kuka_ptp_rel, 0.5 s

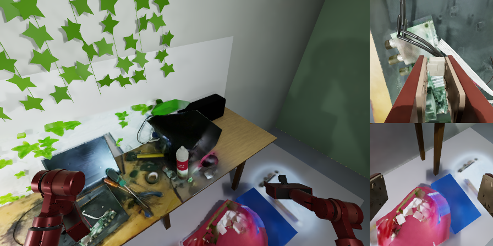R joints 118 -77 -85 -77 17 54 -8, 586 -407 28, 73 0 -68, -1 -100 -1, 74. L joints 52 107 -86 -91 14 125 -137, 389 359 62, 0 -1 -100, 73 68 -1, 12. Base. Camera 125 0 738, 79 0 -61, 0 -100 0

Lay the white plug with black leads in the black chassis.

L: PTP_REL {A1 -3.42, A2 2.56, A3 -0.35, A4 9.39, A5 0.78, A6 -5.23, A7 -19.34}
L: GRIP(0.0)
